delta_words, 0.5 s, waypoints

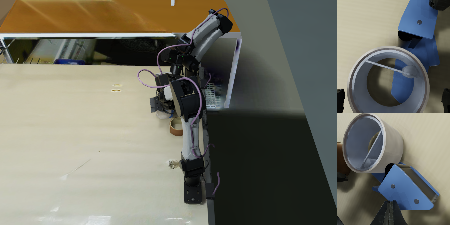R 8 1023 1144, -21 78 -59, -38 49 78, 0. L -25 1032 1044, -7 83 55, 99 0 14, 90. Camera 1099, 0 72 70, 100 0 0

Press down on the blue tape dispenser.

R left 9 down 16 away 4 cw 3 tipleft 2 L left 4 down 27 away 12 tipnear 1
